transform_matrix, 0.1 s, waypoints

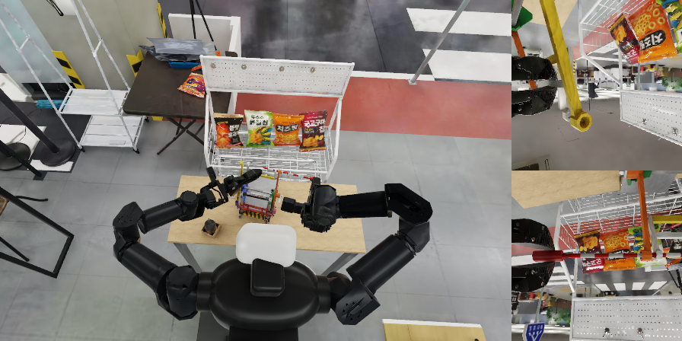R 467 -222 363, 90 -14 -41, 40 -10 91, 18. L 527 9 323, 53 -85 0, 0 0 100, 10. Camera -125 42 1408, 52 -1 -85, 2 -100 3
right matrix: 0.165 0.402 0.901 0.467 0.986 -0.096 -0.137 -0.222 0.032 0.911 -0.412 0.363; gripper: 0.018
left matrix: 0.851 -0.003 0.525 0.527 0.525 -0.001 -0.851 0.009 0.002 1.000 0.001 0.323; gripper: 0.010

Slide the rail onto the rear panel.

right matrix: 0.178 0.403 0.898 0.471 0.984 -0.101 -0.150 -0.212 0.030 0.910 -0.415 0.365; gripper: 0.000
left matrix: 0.847 0.005 0.531 0.526 0.531 -0.012 -0.847 0.009 0.002 1.000 -0.013 0.323; gripper: 0.000
